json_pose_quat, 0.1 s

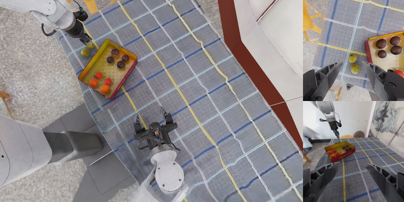R 403 -98 185, 23 86 -46, 97 -26 0, 75. L 331 360 85, 15 5 -99, 26 -96 -1, 54. Camera 360 -189 878, 10 17 -98, 86 -51 0
{"right": {"position": [0.403, -0.098, 0.185], "rotation": [0.315, -0.678, -0.523, -0.410], "gripper": 0.075}, "left": {"position": [0.331, 0.360, 0.085], "rotation": [0.016, -0.988, -0.133, -0.078], "gripper": 0.054}}

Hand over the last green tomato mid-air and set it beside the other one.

{"right": {"position": [0.404, -0.098, 0.185], "rotation": [0.314, -0.678, -0.522, -0.410]}, "left": {"position": [0.335, 0.346, 0.135], "rotation": [0.014, -0.987, -0.133, -0.088], "gripper": 0.079}}
